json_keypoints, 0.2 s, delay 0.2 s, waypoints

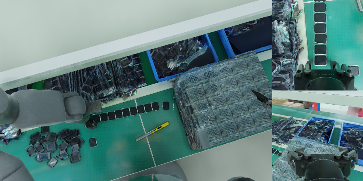R 304 -458 329, 75 30 -58, 39 -92 3, 102. L 354 142 12, 0 -14 -99, -100 0 0, 51. Camera 145 5 1157, 25 -5 -97, -21 -98 0
{"right": {"points": [213.8, -494.2, 398.7, 280.4, -401.8, 327.1, 327.9, -513.9, 330.2]}, "left": {"points": [354.5, 158.3, 130.6, 318.8, 141.9, 11.7, 390.2, 141.6, 11.8]}}

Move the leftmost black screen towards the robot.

{"left": {"points": [355.3, 158.7, 132.6, 321.4, 142.2, 13.9, 387.8, 141.4, 13.6]}}
